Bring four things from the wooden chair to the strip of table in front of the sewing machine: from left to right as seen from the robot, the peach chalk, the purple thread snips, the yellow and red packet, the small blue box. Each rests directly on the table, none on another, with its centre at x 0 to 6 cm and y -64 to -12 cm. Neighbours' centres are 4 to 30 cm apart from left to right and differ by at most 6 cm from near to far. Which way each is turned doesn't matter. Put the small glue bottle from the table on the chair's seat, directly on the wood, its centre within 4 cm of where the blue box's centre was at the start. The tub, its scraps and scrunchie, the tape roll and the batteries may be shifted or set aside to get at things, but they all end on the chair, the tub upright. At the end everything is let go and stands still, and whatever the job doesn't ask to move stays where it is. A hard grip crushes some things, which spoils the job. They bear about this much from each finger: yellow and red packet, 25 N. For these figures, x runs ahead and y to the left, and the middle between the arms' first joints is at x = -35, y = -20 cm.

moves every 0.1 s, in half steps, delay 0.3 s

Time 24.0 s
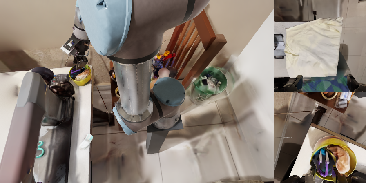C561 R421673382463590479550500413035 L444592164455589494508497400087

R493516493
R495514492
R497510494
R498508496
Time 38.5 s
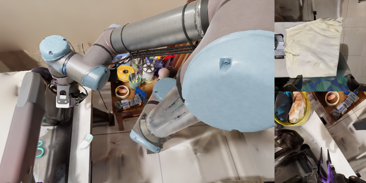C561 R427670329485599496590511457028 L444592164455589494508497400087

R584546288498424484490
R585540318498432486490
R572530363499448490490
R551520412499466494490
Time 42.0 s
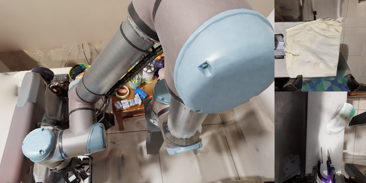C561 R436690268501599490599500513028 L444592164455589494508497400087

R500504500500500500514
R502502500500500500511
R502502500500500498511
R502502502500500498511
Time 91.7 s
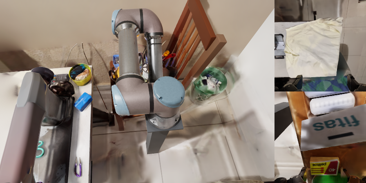C561 R524768384554584506488501599068 L444592164455589494508497400087

R500504502502498500485
R500502502500498500485
hold
hold
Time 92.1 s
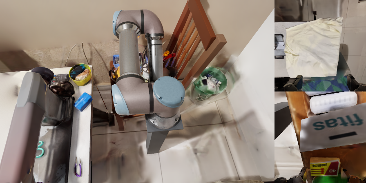C561 R525768384554584506488501599068 L444592164455589494508497400087

hold
hold
hold
hold
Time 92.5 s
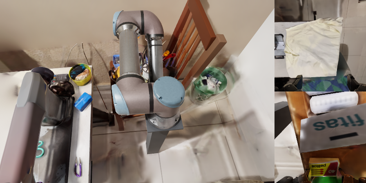C561 R525769384554584507487500599053 L444592164455589494508497400087

hold
hold
hold
R496490504
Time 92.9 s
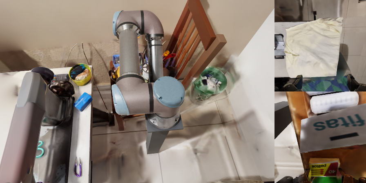C561 R525769384554584506487501599053 L444592164455589494508497400087

R493482509
R491470511
R489462511
R489458511
R491464509
R493462507
R495460507
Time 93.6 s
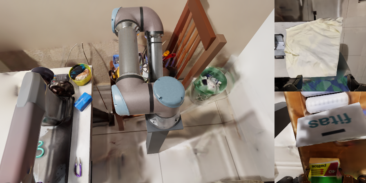C561 R524766385554584506488500599053 L444592164455589494508497400087

R494458505
R494454505
R494458505
R496458504
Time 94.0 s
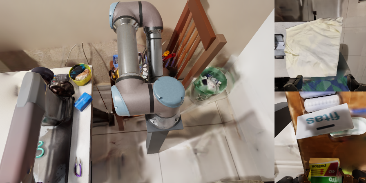C561 R523761387554584506488500599053 L444592164455589494508497400087

R496456502
R496454502
R496452502
R496450502
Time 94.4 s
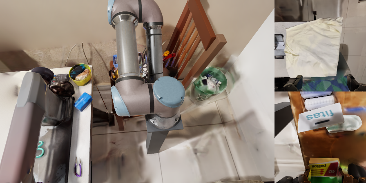C561 R522756388554584506488500599053 L444592164455589494508497400087

R496450502
R498462500
R498474498
R500486498
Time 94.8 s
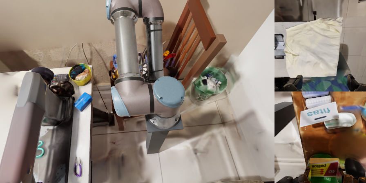C561 R522750388554584506488500599053 L444592164455589494508497400087

R500494498
hold
hold
hold
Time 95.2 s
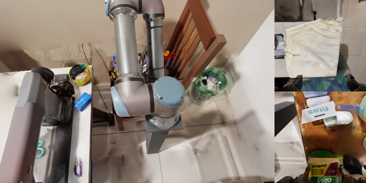C561 R522746388554584506488500599053 L444592164455589494508497400087

R496496500
R489490507500494500500
R476478517500488500500
R459464529500480500500
R440446537500472502500
R418430543500464502500
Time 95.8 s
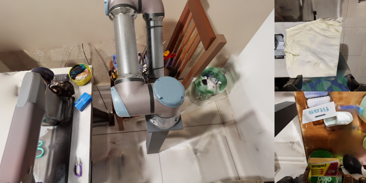C561 R521746388554584506487501599053 L444592164455589494508497400087

R400412541500456502500
R381398535500450502500
R366384523498444502500
R356372508498438502500
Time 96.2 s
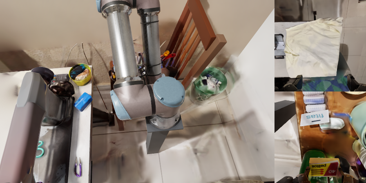C561 R516741392553584511479500598053 L444592164455589494508497400087

R350362486498434502500
R349354464498432502500
R353352442498430502500
R361352421498430502500
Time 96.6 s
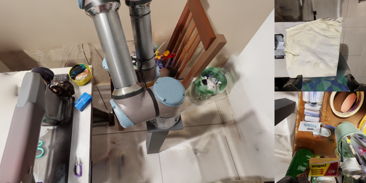C561 R500726396548585524455500589053 L444592164455589494508497400087

R375356403498430502500
R391362387498430502500
R410370379498432502500
R430382373498436502500
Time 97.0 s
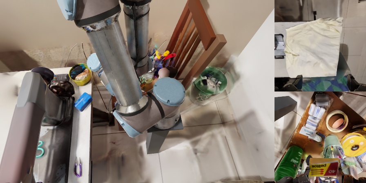C561 R482709391538585536431501573053 L444592164455589494508497400087

R448396375498440502500
R463410381498446502500
R476424392498452502500
R486438407498458500500
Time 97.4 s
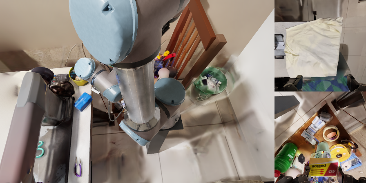C561 R471694379528586544415500553053 L444592164455589494508497400087

R494452424498466500500
R498468444498476500500
R500480464498484500500
R500490480500490500500
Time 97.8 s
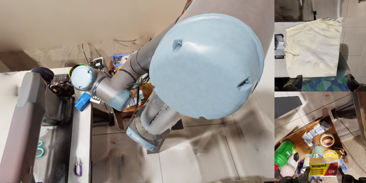C561 R466683363516586548405500531053 L444592164455589494508497400087

R499494490
R500498496
hold
hold
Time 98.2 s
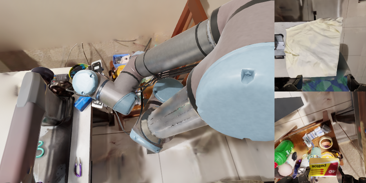C561 R466680358512586549403500524053 L444592164455589494508497400087

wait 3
R491500495500496500500
R472502479498480500500
R442504450498458500500
R412506415498430502500
R388508375500406502500
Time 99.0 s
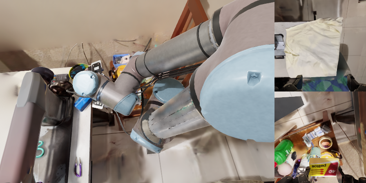C561 R466679358511586549403500522053 L444592164455589494508497400087

R375510334500384502500
R377510298502370502500
R391508272504364504500
R414508262506366503500
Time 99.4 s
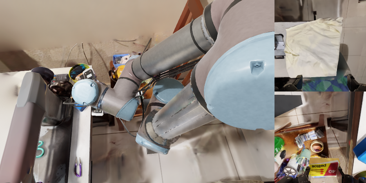C561 R457680349498587550400500497053 L444592164455589494508497400087

R439506267507376505500
R461504293507392505500
R479502339505418506500
R490502392504446504500
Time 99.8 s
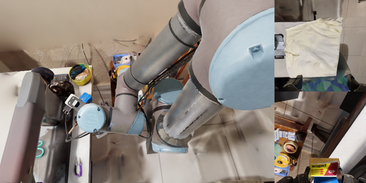C561 R443682324471586543417500445053 L444592164455589494508497400087

R495500436502468502500
R498500466500484500500
R498500484500492500500
R499500492
